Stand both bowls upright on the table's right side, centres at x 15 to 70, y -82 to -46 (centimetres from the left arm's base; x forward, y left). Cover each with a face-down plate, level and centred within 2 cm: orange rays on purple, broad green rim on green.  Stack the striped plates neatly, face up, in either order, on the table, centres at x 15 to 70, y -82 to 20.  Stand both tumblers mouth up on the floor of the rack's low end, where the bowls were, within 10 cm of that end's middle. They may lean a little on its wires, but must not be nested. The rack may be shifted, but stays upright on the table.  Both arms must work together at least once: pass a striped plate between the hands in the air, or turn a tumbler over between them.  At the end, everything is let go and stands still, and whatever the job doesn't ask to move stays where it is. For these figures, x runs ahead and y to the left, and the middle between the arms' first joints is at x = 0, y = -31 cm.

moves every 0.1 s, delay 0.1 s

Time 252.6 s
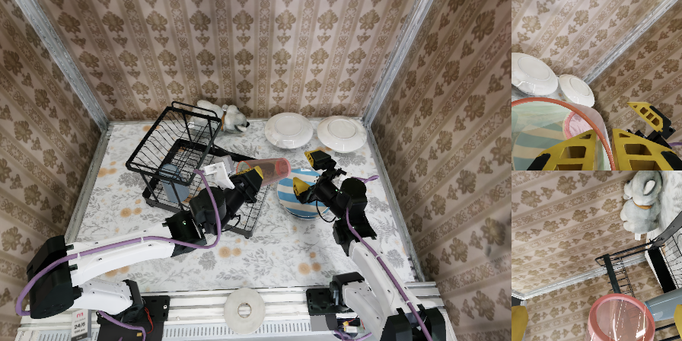C556 R537669366445509583480595476097 L505652352555505583561429464009

R501537493486498494500 L468487481500497519492
R501537493486498494500 L463488482501497521492
R501536493486498495500 L469487487502497516492
R494532498488495490500 L464487488502497516492
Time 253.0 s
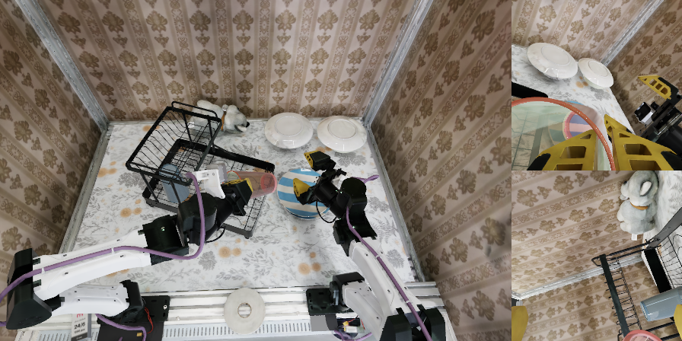C556 R537671366445511582482595475097 L498653343555520581573441465009

R487527503491491486500 L460490489502498518492
R487524504492491487500 L464491491502498516492
R484518505496489486500 L459490490503499516492
R481515503498487484500 L457491489502500517492
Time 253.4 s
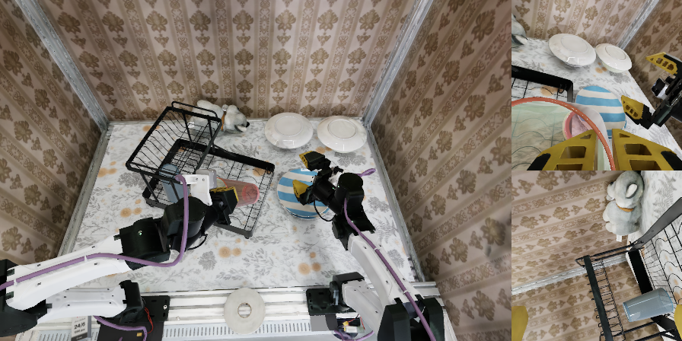C556 R535674368442518579494596473097 L489655338552531580581453465009

R482514502498488486500 L461492491502501515492
R482514502498488485500 L458492491502501515492
R483516501498488485500 L456496491501502516492
R483517502498488486500 L457497491500503516492
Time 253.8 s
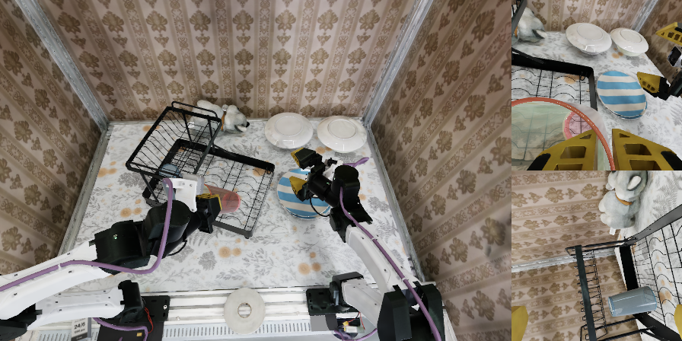C556 R530674370436521574509598480097 L478657333548541578587466464009

R483518502498488486500 L454498492500503516492
R483519502498487486500 L454499490500503516492
R482518502499487486500 L452502489499503516492
R482518501500487486500 L452503486499504516492
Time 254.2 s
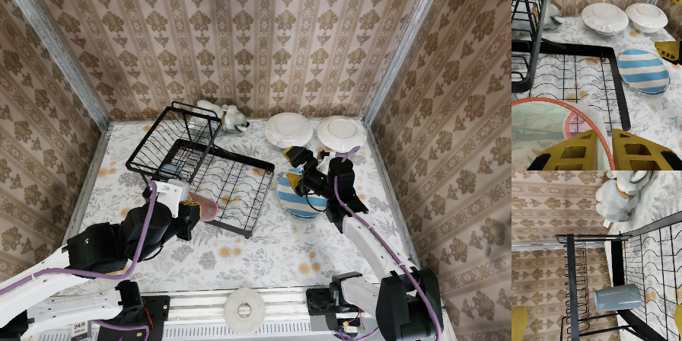C556 R526674372432524569522597489097 L466660329544551574590479461009

R482518500500486486500 L452504484498504515492
R482518501500486486500 L453505482498504515492
R486517499497490489500 L466501487499503511492
R484519499499488488500 L467502486499503511492
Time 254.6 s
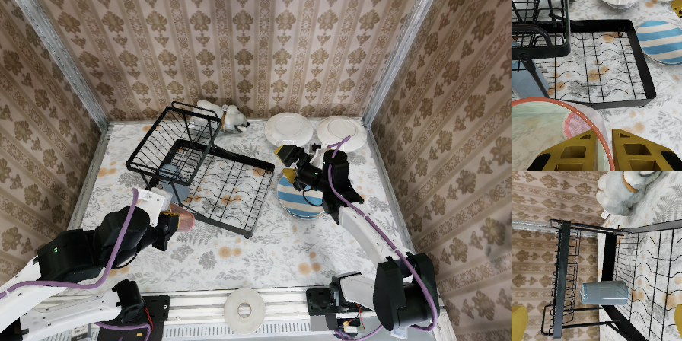C556 R522674374427526563534594501097 L453663323539560570591490459009

R481520500500485487500 L465504484498503511492
R483520500499487489500 L471501488499502508492
R481521500500486488500 L481502494499501507492
R479521499502484487500 L493502500500500505492
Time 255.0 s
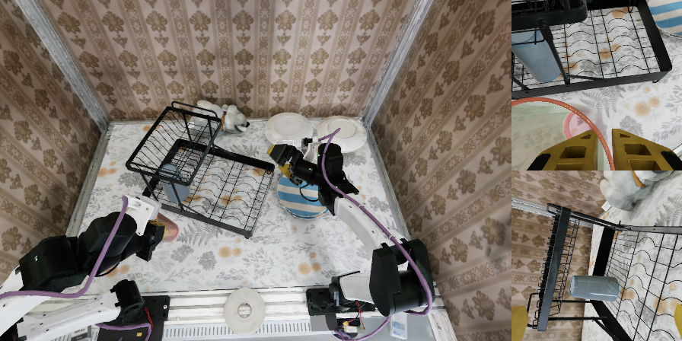C556 R518675376423528558542590513097 L445667319535566566590496456009

R475521502505481486500 L497500503501500503492
R474523502506480485500 L498498504
R474525500507479485500 L498498504
R474525499507479485500 L498497504502499502492
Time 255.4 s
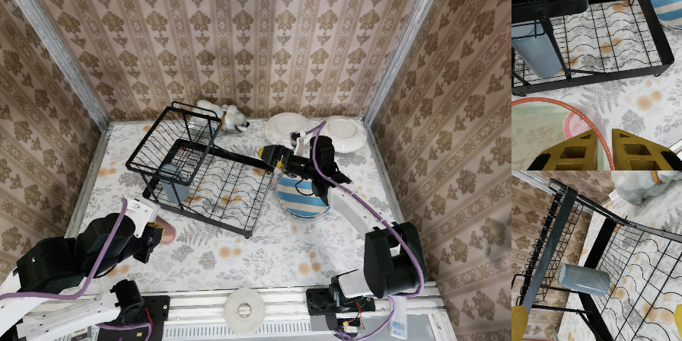C556 R511677379418530549549581532097 L444667318534568565590497455009

R474526499508479486500 L497497504502499502492
R474527498508478487500 L497497504502498502492
R474528497508478488500 L497497504502498502492
R474529497508478489500 L497497504502498502493
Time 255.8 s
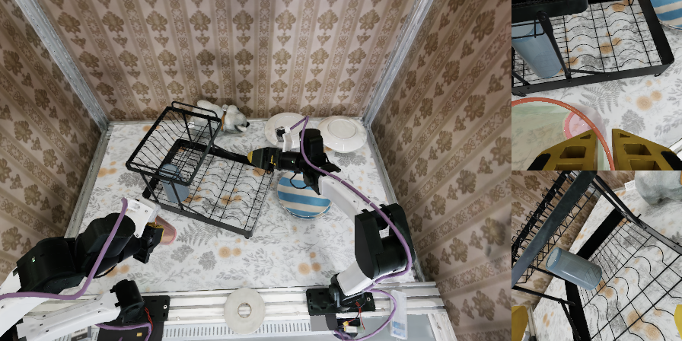C556 R504679382413531539549568555097 L444667318534568565589497455009

R474530495509478490500 L497497505502498502492
R474531495509478490500 L497496505502498502492
R475532494509478491500 L497496505502498502492
R475531494509478492500 L497496505502498501492
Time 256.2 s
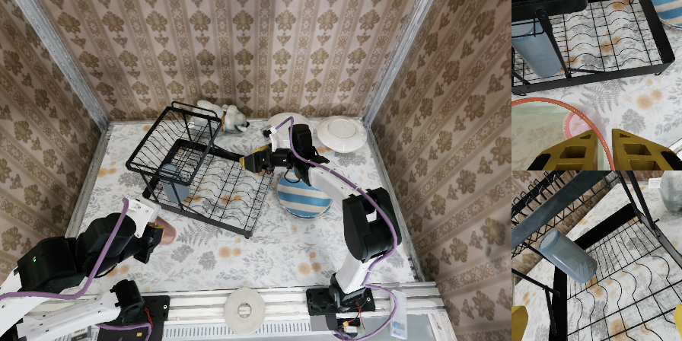C556 R496683385409532528541552575097 L444668318534568565589498455009

R475533492509478493500 L496496505502498501492
R475534491509477493500 L497495504503498501492
R475536489509477494500 L497495504503498501492
R475536489509478495500 L497495504503498501493
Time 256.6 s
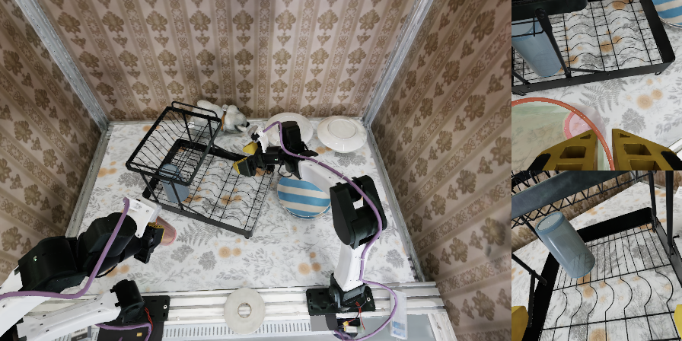C556 R489687387406531516527533591097 L444668318534569564589498455009

R476538487509478496500 L496495505503498501492
R476539486508478496500 L495495505503497501492
R475540485508478497500 L496495505503497501493
R474541484508478498500 L496495505503497501493
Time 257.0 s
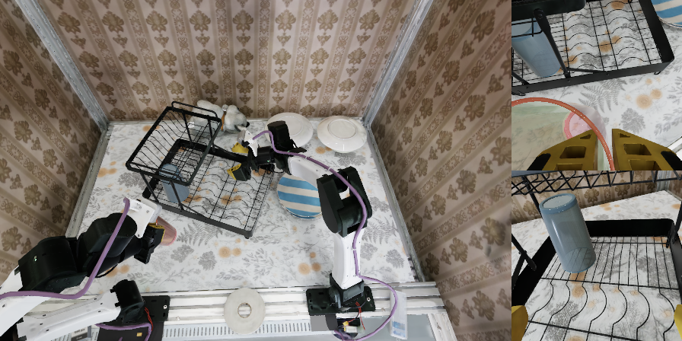C556 R482693387405530505509512599097 L444668318534569564589498455009

R471538483507480500500 L495495505503497501493
R469534484505482501500 L495495506503497501492
R469529483499486501500 L495495505503497501493
R471524485495490501500 L495495505503497501493
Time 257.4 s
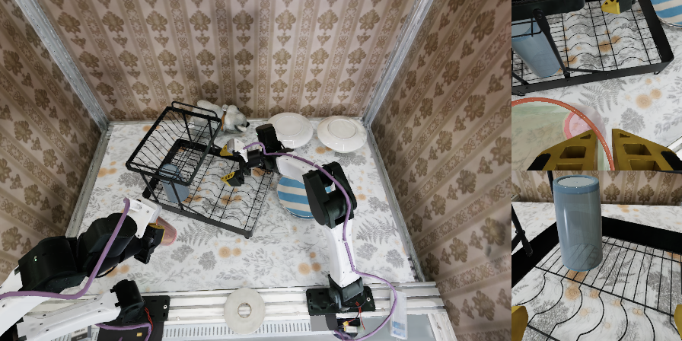C556 R473700386404528493491496600097 L445668318534569564589498455009

R477520486492493501500 L496495505503497501493
R481520487491494500500 L495495505503497501493
R484520489489495499500 L495495506503497501493
R485521490488496498500 L495495506503497501493
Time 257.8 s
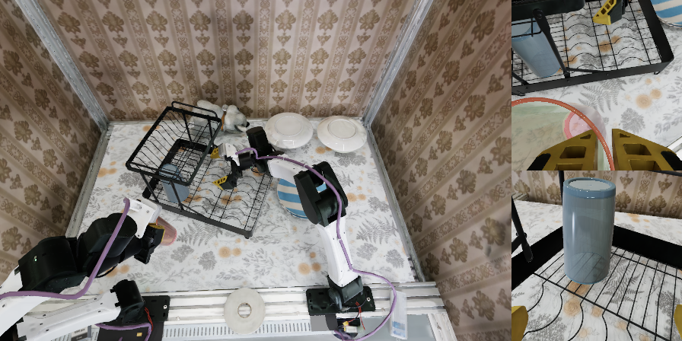C556 R466701384404525488485491598097 L445668318534569564589498455009

R486521489488496498500 L495495505503497501493
R487522489487496497500 L496495505503497501493
R488522489487497497500 L496495505503497501493
R494522490487498495500 L495495505503497501493
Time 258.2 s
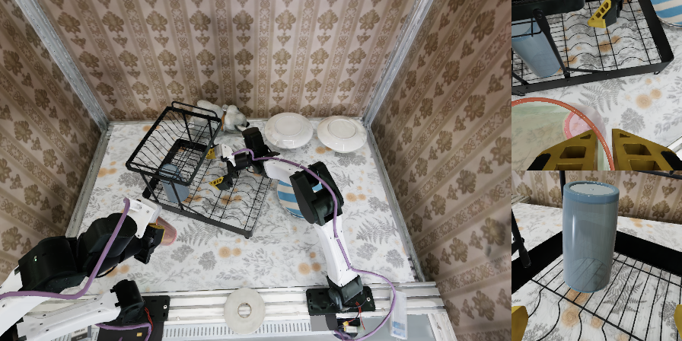C556 R463701383404523486483490598097 L445668318534569564589498455009

R499522490487500494500 L495495506503497501493
R500523491487500494500 L495495506503497501493
R500523491487500494500 L495495505503497501493
R500523491487500494500 L496495505503497501493
R500523491487500494500 L496495505503497501493
R500523491487500494500 L495495505503497501493
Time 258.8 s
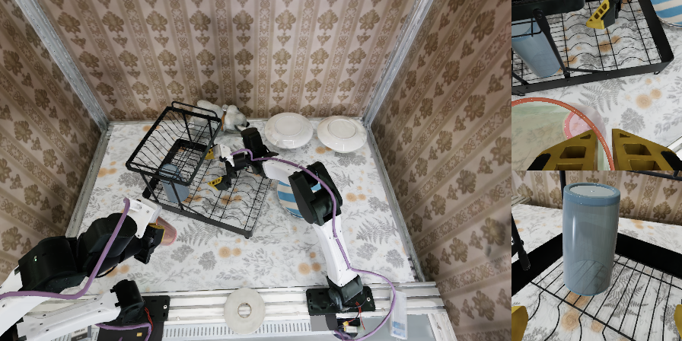C556 R462701383404523486483490598097 L445668318534569564589498455009

R501522491488500494500 L495495506503497501493
R501522491489499494500 L495495506503497501493
R501520492491499495500 L495495505503497501493
R501516493492499496500 L496495505503498501493
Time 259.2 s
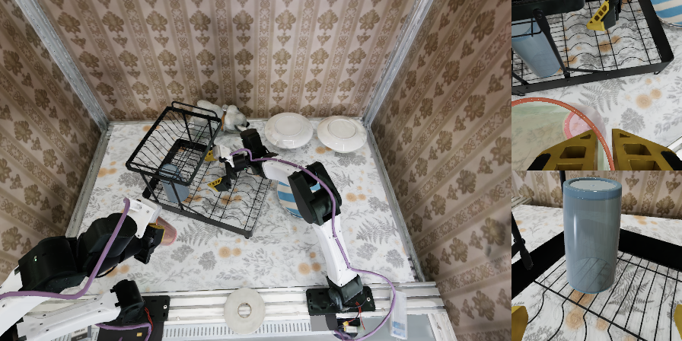C556 R462703382404524485483495598097 L445668318534569564589498455009

R501513494493500496500 L496495505503497501493
R501512494494500497500 L495495505503497501493
R501512495494500497500 L495495505503497501493
R501512495494500497500 L495495505503497501493
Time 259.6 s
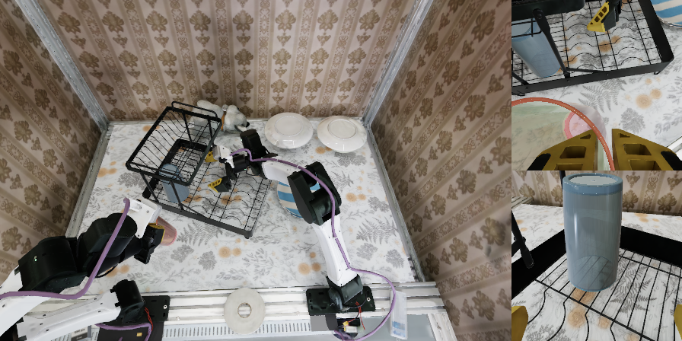C556 R462704382404524484483496598097 L445668318534569564589498455009

R501512495494499497500 L495495506503497501493
R501512495494499497500 L495495506503497501493
R501512495495499497500 L495495505503497501493
R501512495495499497500 L496495505503497501493
R501511494495499497500 L496495505503497501493
R501511494495499497500 L495495505503497501493
R501512495495499497500 L495495505503497501493
R498514493494500497500 L495495505503497501493
R495517492493500498500 L495495506503497501493
R487525489491500499500 L495495506503497501493
R480532486490500500500 L496495505503497501493
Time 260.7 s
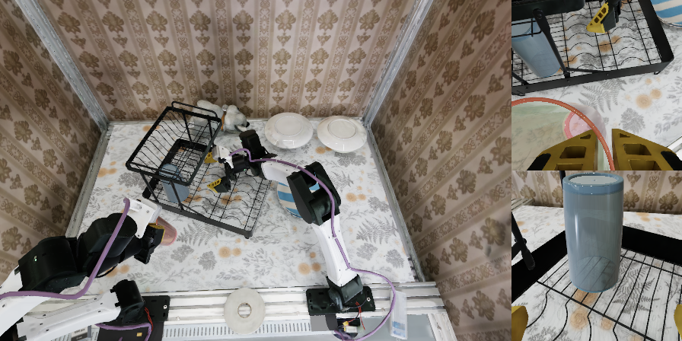C556 R461705381404524484483498598097 L445668318534569564589498455009

R472528490492501503500 L496495505503498501493
R467518495495503506500 L496495505503497501493
R465505500498503508500 L496495505503497501493
R465495504501504509500 L496496505502498501493
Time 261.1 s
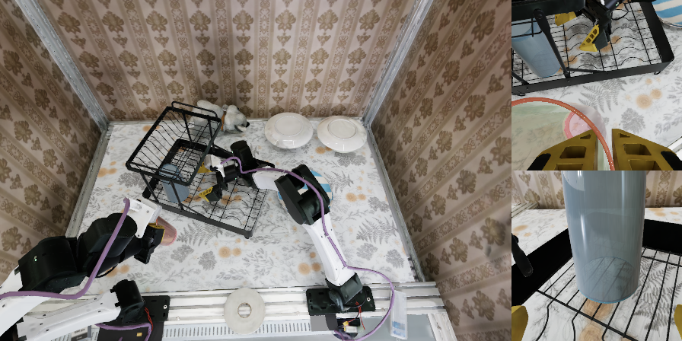C556 R452713377404520481481506598097 L444668318534569564589498455009

R465491506502504509500 L496496505502498501493
R465490506502504508500 L496496504502498501493
R467492505501503507500 L497496504
R470496504500503505500 L497496503
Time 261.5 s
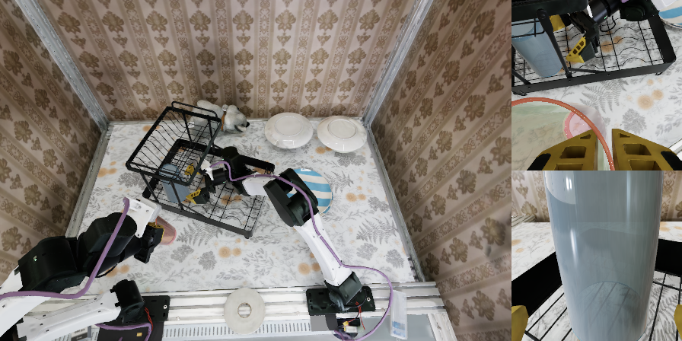C556 R442712375403513481481505598097 L444668318534569565590498456009

R478498504500503503500 L498495503
R482500504500504503500 L497496504
R484500505500504502500 L497496504
R484500506501504502500 L497495504
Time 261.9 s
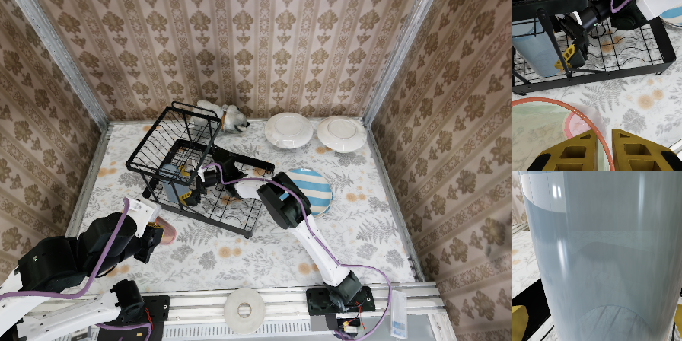C556 R435712374402510480481505598097 L444668318533569565590498456009

R485501505501503502500 L498495504
R487500504501503502500 L498495504
R490501505501503502500 L498495503
R495497505502502502500 L498495503
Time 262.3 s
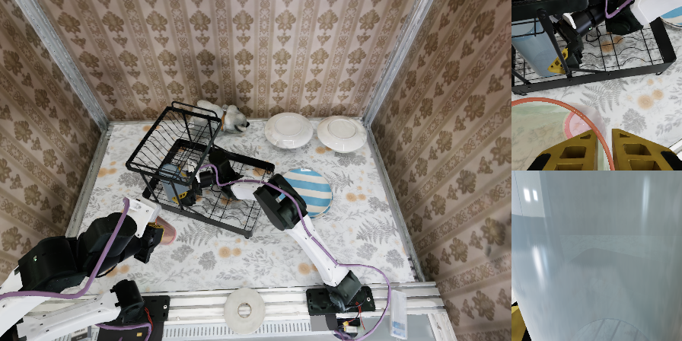C556 R431712373402508481481504598097 L444668318533569565590498456009

R499493504503502502500 L498495504
R500493504503502502500 L497495504
R500494504502502502500 L497495504
R500495504 L498495504
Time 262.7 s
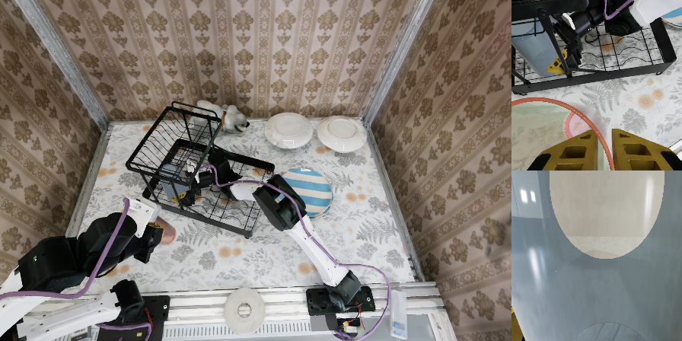C556 R431712373402507481481503598097 L444668318533569565590498456009

R499496503 L498495504
R499497503 L498495504
R499497503 L498495504
R500497503 L498495504
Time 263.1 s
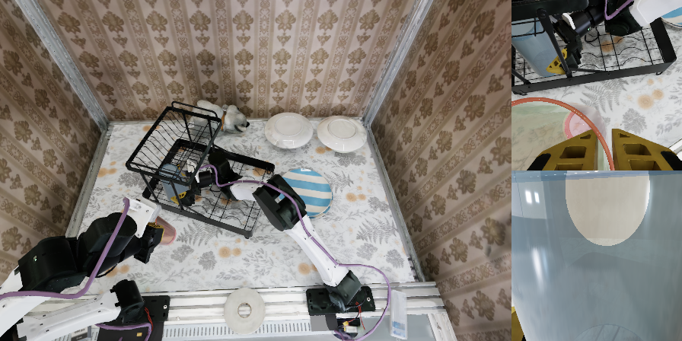C556 R430712373402507481481503598097 L444668318533569565590498456009

R500497503 L498495503
R500498503 L498495503
R499498503 L498495502
R499498503 L498495502
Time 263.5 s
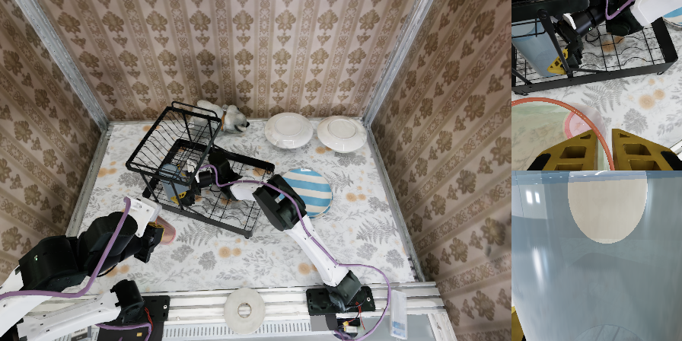C556 R430711373402506481481503598097 L444668318533569565590499456009

R499498503 L498495502
R500498503 L498496502
R500498503 L498496502
R499498503 L498496502
R499498503 L498496502
R500498503 L498496502
R500498503 L498496502
R500498503 L498496502
R499498502 L499497502
R499498503 L499498501
R500498503
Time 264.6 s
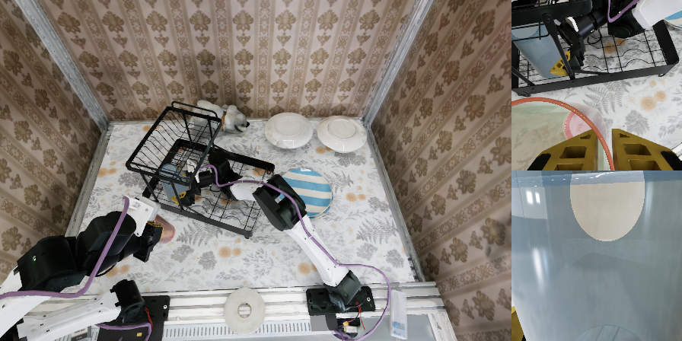C556 R430711373402506481481502598097 L443667319532568566590500456009

R500498503
R499498502501501500460
R499498502501501500460
R500498502501501500460
R500498502501501500460
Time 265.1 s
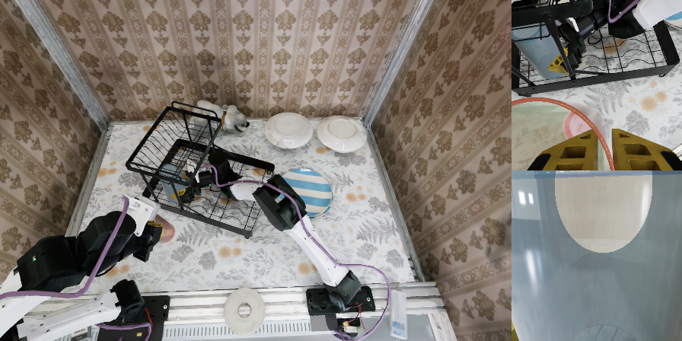C556 R430711374402506481481502598077 L443667319532568566590500456009

R500498502501501500460
R499498501501501500460
R504490500502500501490
R509482498503500502490
R517478496503499502490
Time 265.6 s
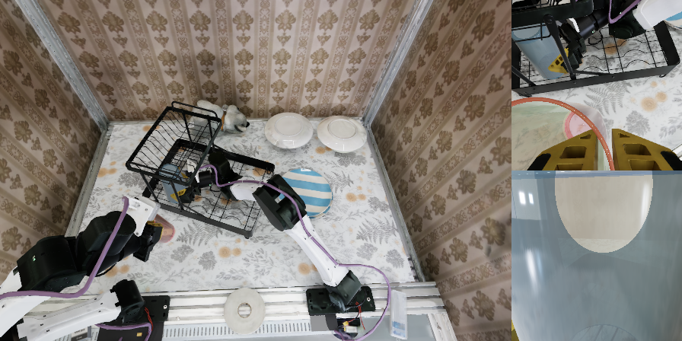C556 R431711373402506481481502598077 L443667319532568566590500456009

R525475494503499501490
R532470495503499501490
R536465496504499502490
R541464495505499503490
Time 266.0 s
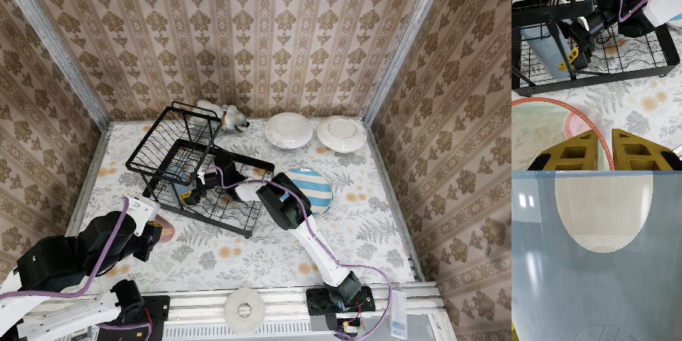C556 R437711371402508482482504598077 L443667319532568566590500456009

R544462492506499503490
R536463492508498504490
R536464490509497504490
R538467489509497504490
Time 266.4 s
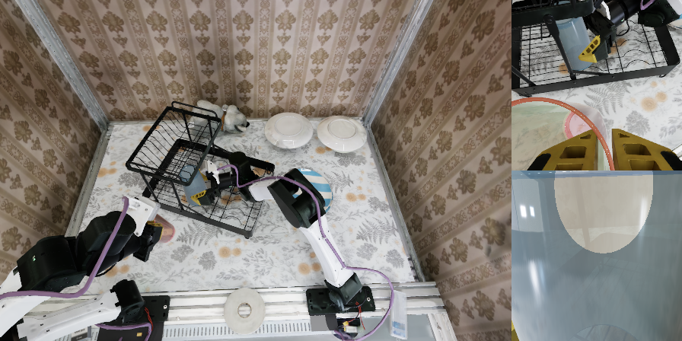C556 R449709371402510483484508598077 L443667319532568566590500456009

R539472487508497503490
R541469492504502501490
R542466494501507500490
R542463493496512499490
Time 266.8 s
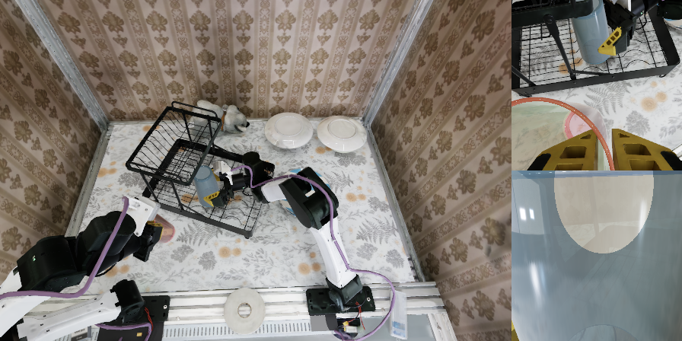C556 R461708368402512485486510599077 L443667319532568566590500456009

R539464494492515497490
R538465496489518496490
R539468498486521496490
R538472500483522496490
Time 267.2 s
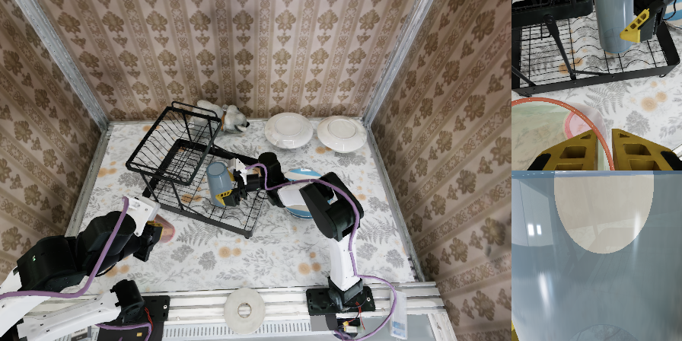C556 R473699366401515498500517598077 L443667319532568566590500456009

R537475503481522497490
R533479506479521499490
R531484506478521500490
R529487507477520502490
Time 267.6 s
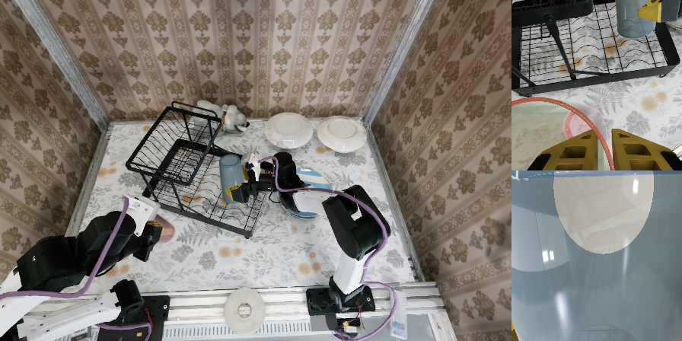C556 R483692366403519515520533592077 L443667319532568566590500456009

R527488508477519504490
R526487509477519506490
R526486508478519507490
R527484507479519508490
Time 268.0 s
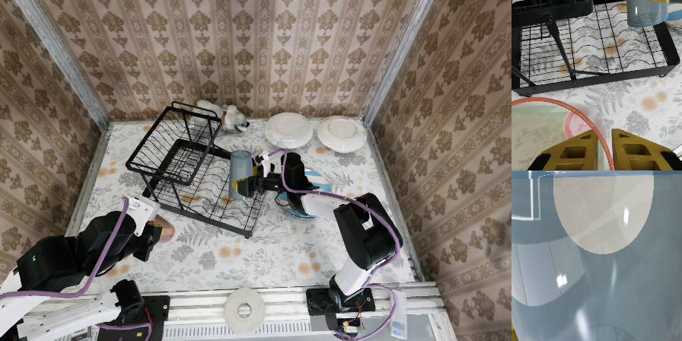C556 R490691369406522527535554577077 L443667319532568566590500456009

R527483507480519509490
R527482506481519510490
R527484506481519511490
R528485505481519511490
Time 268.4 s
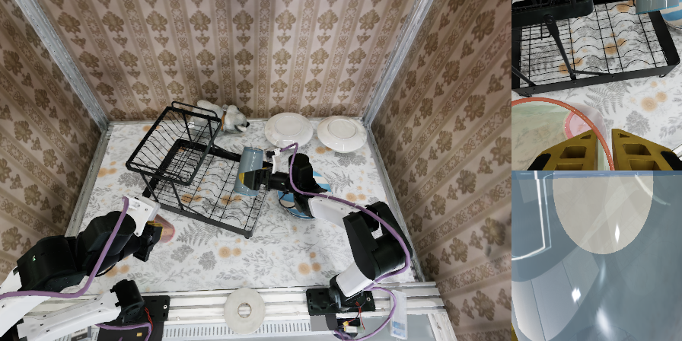C556 R497688371410523538542572556077 L443667319532568566590500456009

R528485505482519512490
R528484504483519513490
R528484504483519514490
R528485503484519514490 L511491506498498502493
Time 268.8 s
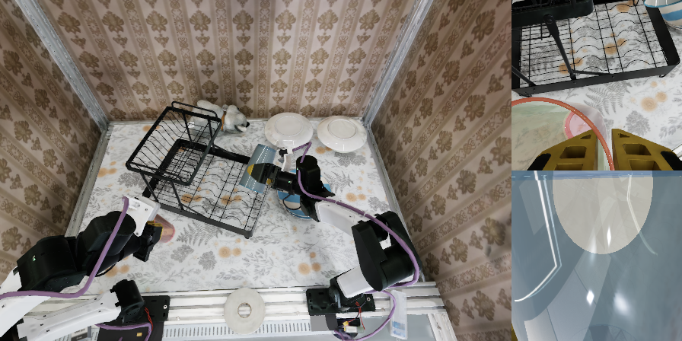C556 R503687373416523549542585532077 L443667319532568566590500456009

R528485503485518514490 L521483512496495505493
R522487502489514511490 L522485513495495506493
R520488502491513510490 L526494511494495507493
R520488501492512510490 L525499507494495506493
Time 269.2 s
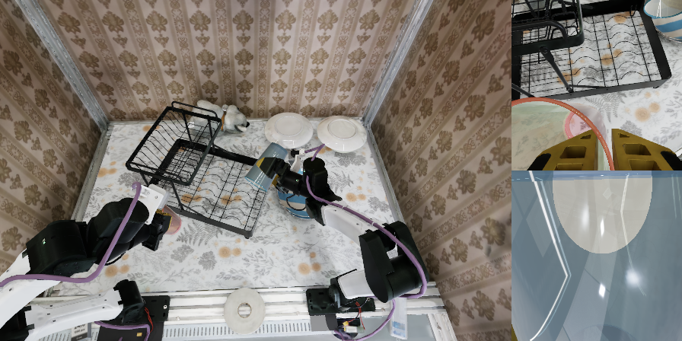C556 R509685374422523558535593511077 L451660323529570566591501458009

R522489500492513510490 L530493506494495505493
R518488500495511508490 L520496505496495504493
R517487499496511508490 L521502505496494505493
R518487499495511509490 L523506504496494506493
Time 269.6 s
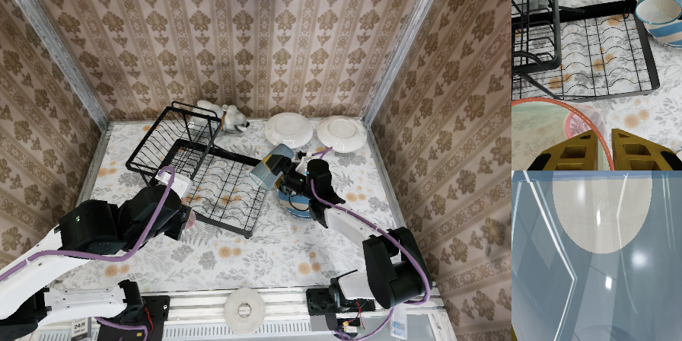C556 R513684375426523563528596498077 L461657326526573563591502459009

R521488499494512510490 L534504506496495506493
R518488500497510508490 L524507505497495506493
R518488499497510508490 L521511508497495507493
R518489499496511509490 L521511511497495507493
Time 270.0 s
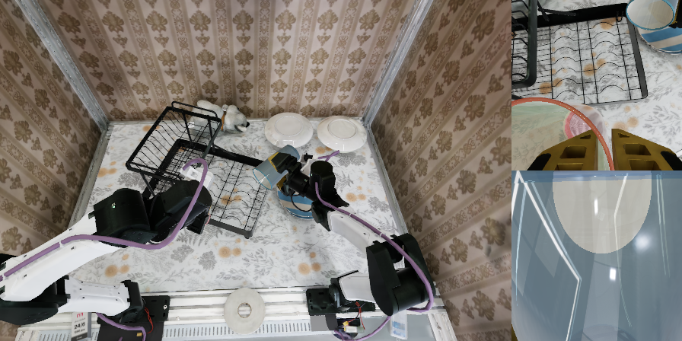C556 R517684375430523567520597488077 L472656329523575562592504461009

R521487499495512511490 L530511516496495507493
R518487499497510508490 L521513511496495507493
R518488499497510509490 L518517514496496508493
R519489498496511510490 L517518518495497507493
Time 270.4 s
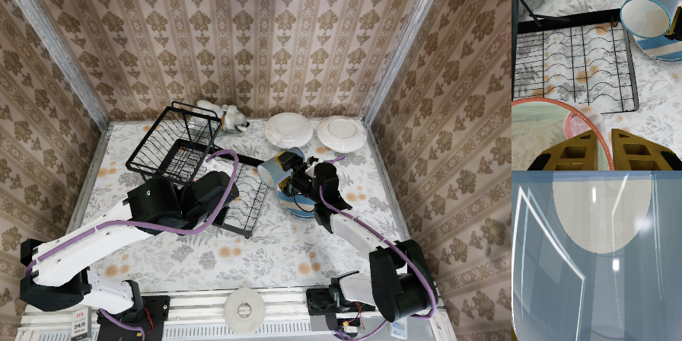C556 R521683376434522572510597479077 L482657334520576561593506463009

R521490497495512511490 L523519524494497508493
R518489498498510508490 L516521518494498507493
R518488498498510509490 L515523519494500507493
R519489498497511510490 L514523521493501506493
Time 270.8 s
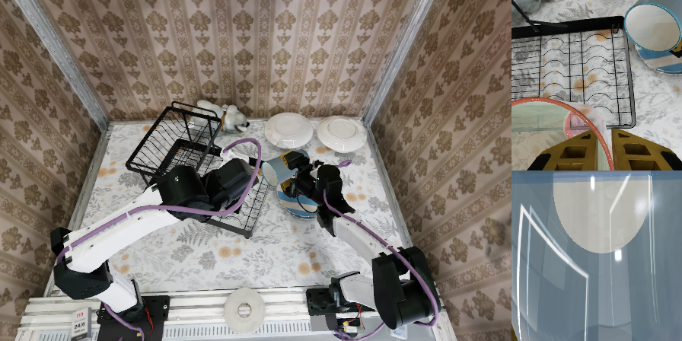C556 R524682375438522575500596472077 L489659341516578561594507467009

R522490497496512512490 L520522531494500504493
R518489497498510509490 L516522522494501504493
R516490497499509508490 L515525523494501504493
R515491497499509507490 L514523526495501503493
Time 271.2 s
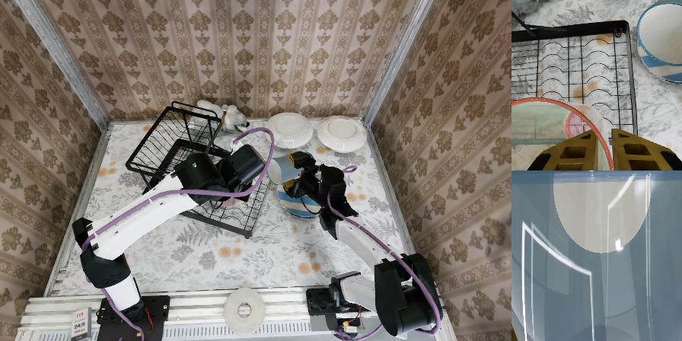C556 R528682375443521579488593467077 L493663350513580559594509468009

R516491497499509508490 L515524536496500502493
R515490498500508506490 L511523527496501502493
R510489499502505504490 L510527527495502502493
R505488500504502501490 L509527528495502502493
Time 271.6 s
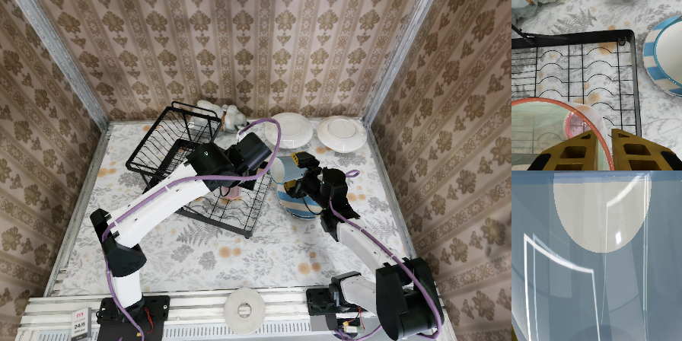C556 R530682375446521581480591464077 L496667360511581558595509469009

R502487501505501500490 L509529535495501502493
R503487500506501500490 L507533539495501502493
R503487500506501500490 L506535539495502502493
R503487500506501500490 L506530529495502502493
